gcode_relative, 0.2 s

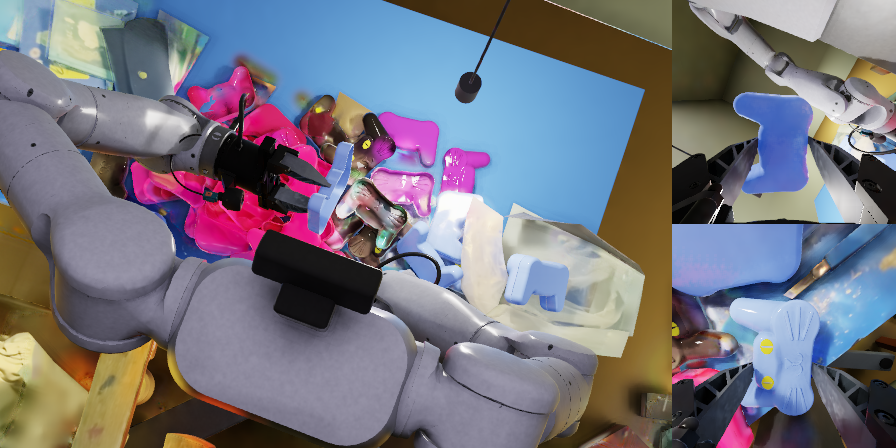R 119 -88 24, 0 0 -100, -67 -74 0, 57. L 219 58 381, -3 -99 12, -42 -9 -90, 57. Camera -10 -45 1699, 15 5 -99, 35 -94 0

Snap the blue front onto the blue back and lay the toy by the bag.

T1 G91 G1 X-1.2 Y-0.4 Z11.5 A0.0 B0.0 C0.0 S16.6
T2 G91 G1 X0.0 Y0.0 Z0.0 A0.0 B0.0 C0.0 S16.4
